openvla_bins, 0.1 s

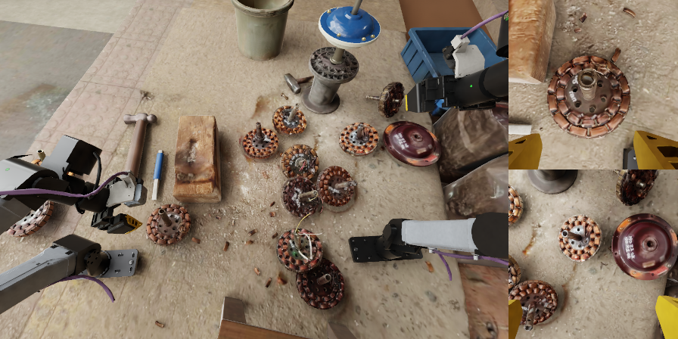R 410 -154 534, -4 -3 100, 100 -7 4, 93. L -289 103 582, 54 39 75, 15 83 -54, 61. Camera 716, 2 -46 -89

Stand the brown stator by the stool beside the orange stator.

128 128 128 128 128 128 255 127 129 128 129 128 128 170
